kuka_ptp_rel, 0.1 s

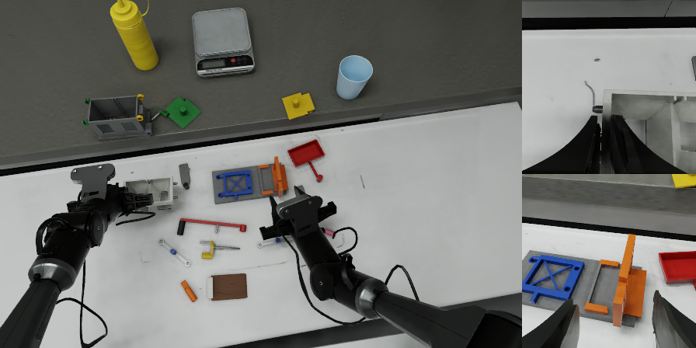R joints 40 102 -42 47 -35 -27, 385 -84 96, 86 20 -47, 21 -98 -2, 49. L joints -6 102 -65 0 21 -2, 445 265 97, 57 -1 -82, -4 -100 -2, 5. Camera 161 1 794, 38 -5 -92, -14 -99 0

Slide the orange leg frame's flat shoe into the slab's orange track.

R: PTP_REL {A1 -0.89, A2 -0.47, A3 0.48, A4 -3.94, A5 0.57, A6 2.23}
R: GRIP(62.1)
L: PTP_REL {A1 0.71, A2 0.39, A3 0.08, A4 -1.75, A5 -0.36, A6 2.05}
L: GRIP(0.0)
